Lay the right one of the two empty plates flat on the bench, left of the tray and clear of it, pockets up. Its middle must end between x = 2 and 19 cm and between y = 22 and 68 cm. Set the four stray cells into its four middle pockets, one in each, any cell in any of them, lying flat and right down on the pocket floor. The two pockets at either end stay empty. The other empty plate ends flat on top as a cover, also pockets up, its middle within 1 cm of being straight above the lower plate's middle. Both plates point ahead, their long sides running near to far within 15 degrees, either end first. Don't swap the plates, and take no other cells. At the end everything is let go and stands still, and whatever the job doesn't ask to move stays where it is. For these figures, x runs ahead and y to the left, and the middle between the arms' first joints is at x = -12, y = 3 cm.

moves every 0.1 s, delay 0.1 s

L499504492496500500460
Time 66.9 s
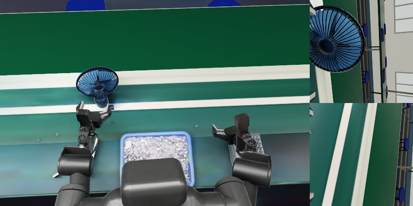C568 R574761343476559577596501529107e573751226 L435757367510525596599501489107e427756229

L497508484492500501460
L494512472488500502460e479491486
L492516463485501502460e475489483
L490520454483501503466
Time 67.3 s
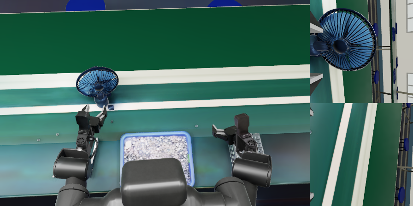C568 R574761343476559577596501529107e573751226 L434761359510538592599500489060e423754226

L490522448483500502478
L489524446483501502492
L489525445483501503500e486480470
L489525446483500503500e485479471
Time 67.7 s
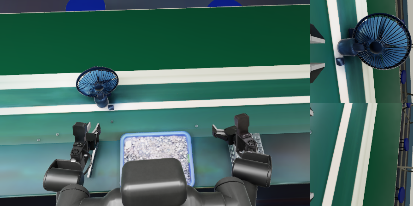C568 R574761343476559577596501529107e573751226 L430772335510562578599500487033e419748214

L488526445483501503500
L488525447483501503500
L490526447482501503500
L492521457483501503500
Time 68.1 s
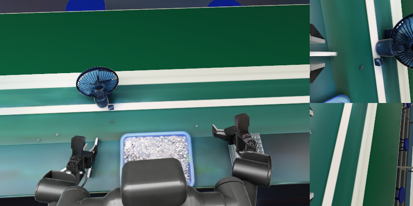C568 R574761343476559577596501529107e573751226 L426782313508579560599500486033e415741206

L493518465483501503500
L495510481487500502500e485506517
L496506491491500502500e469498521
L492503496494500502500
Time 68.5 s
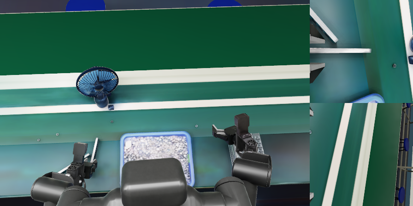C568 R574761343476559577596501529107e573751226 L426788303508590544599499485033e412741207

L492501499e487498507
L495500501
hold
hold
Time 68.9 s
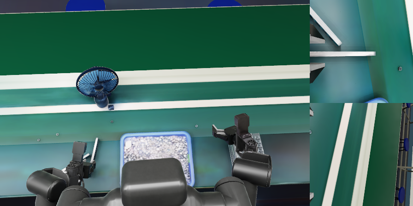C568 R574761343476559577596501529107e573751226 L425788302507591541599500485033e405739210

hold
L500511500
L501522500
L504524495e478479493
L505519495e481483497
L502511496499500500467
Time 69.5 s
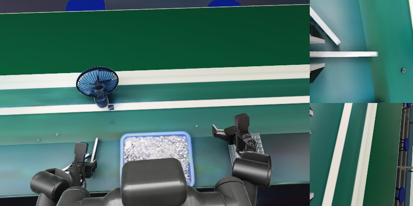C568 R574761343476559577596501529107e573751226 L425795303506590542599500485033e401735208

L501505496499500500467
L500501498500500500479
L500500499500500500491e489491501
L500498499499499494491e487488500
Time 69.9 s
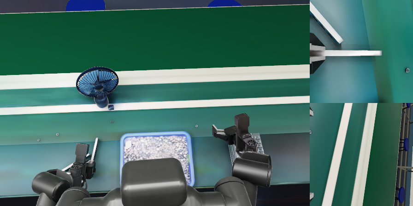C568 R574761343476559577596501529107e573751226 L425796303507590542599500486010e398732208

L499497498497498487491
L501492500497495479491
L504488501498493474491
L512492501498492473491
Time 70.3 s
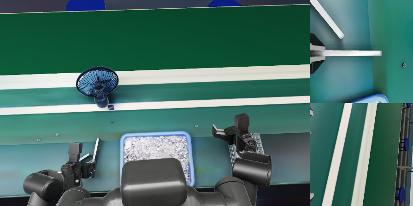C568 R574761343476559577596501529107e573751226 L429793302532586539595470490010e397730207

L521498500498492473491
L524504499498493472491
L522509499499493471491
L514513500499494477491
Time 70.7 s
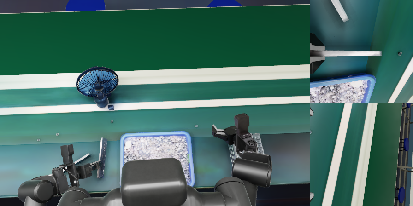C568 R574761343476559577596501529107e573751226 L438794302560568542575434499010e400731205

L507515500499495482491
L502509502500497491491
L500506501
L500501502
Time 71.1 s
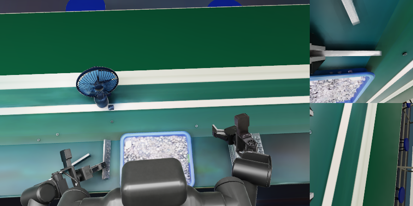C568 R574761343476559577596501529107e573751226 L440798301568559543564424502010e401732205

L499500502
L499500502
hold
hold
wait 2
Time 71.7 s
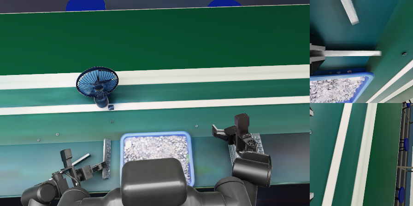C568 R574761343476559577596501529107e573751226 L440798301568558544564423502010e401732205

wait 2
L499500500500500500514
L499500500500500500510
L499500500500500500508
L499500500
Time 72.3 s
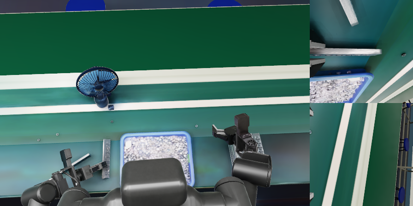C568 R574761343476559577596501529107e573751226 L440798302568559544564424502019e401732205

L495499500
L492499500
L490499499
L489499498
